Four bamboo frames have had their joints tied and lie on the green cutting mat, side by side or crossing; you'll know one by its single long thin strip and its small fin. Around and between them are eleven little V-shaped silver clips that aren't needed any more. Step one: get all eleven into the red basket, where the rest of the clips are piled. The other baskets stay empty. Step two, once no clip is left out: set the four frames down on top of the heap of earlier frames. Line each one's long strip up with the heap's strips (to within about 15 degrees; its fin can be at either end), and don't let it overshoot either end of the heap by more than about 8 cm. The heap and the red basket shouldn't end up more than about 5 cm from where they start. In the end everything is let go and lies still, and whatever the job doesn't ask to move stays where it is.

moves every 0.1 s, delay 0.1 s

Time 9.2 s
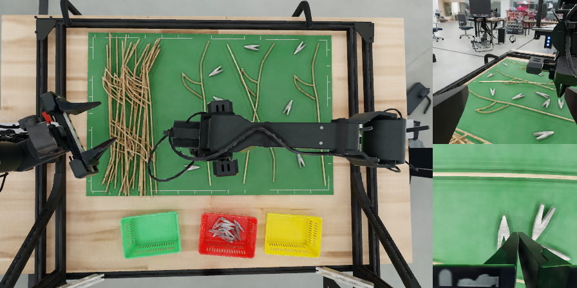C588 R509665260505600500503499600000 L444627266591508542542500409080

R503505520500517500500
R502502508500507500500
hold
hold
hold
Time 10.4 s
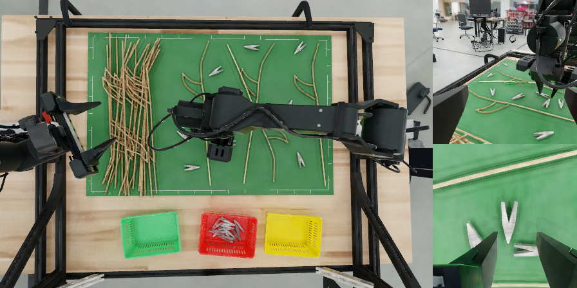C588 R510667265505600500518499598032 L444627266591508542542500409080

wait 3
R498505498
R496509495500501500500
R496512495
R498513497
R500509499
R500508499
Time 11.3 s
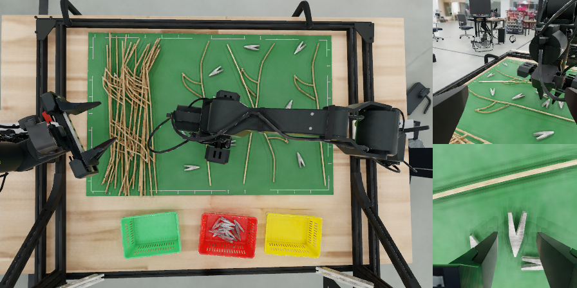C588 R509672264505600500518499598032 L444627266591508542542500409080

R500508500
R500509500
R500505500500500500468
R501502499500500500468
R501502500500500499481
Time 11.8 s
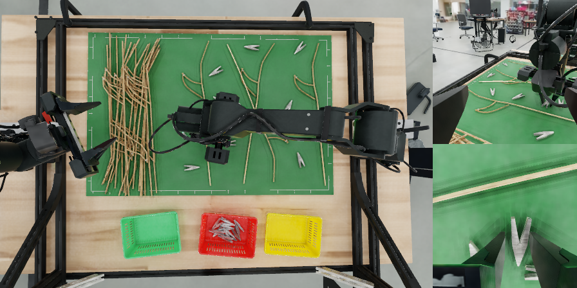C588 R508674264504600500518500598013 L444627266591508542542500409080

R502502501500501499488
R501502500500500499488
R501502500500500499488
R501496500
R501490500
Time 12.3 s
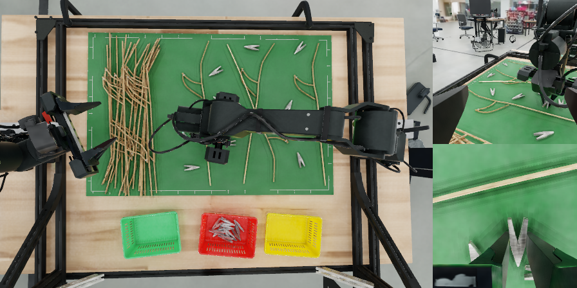C588 R508674264504600500518500598013 L444627266591508542542500409080

R500486500
R499484500
R499483499
R499483500
R500489499
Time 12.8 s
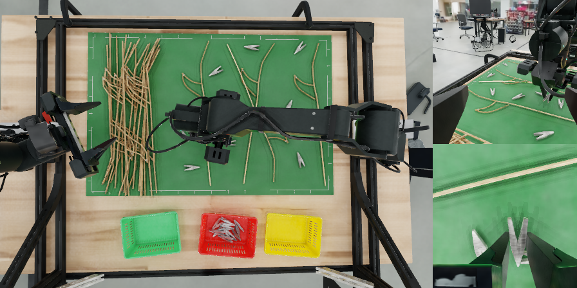C588 R508667264505600500519499598013 L444627266591508542542500409080

R499495500
hold
R499498500
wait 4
R498498493500496500490
R493495472500485500490
R489490443500471501490
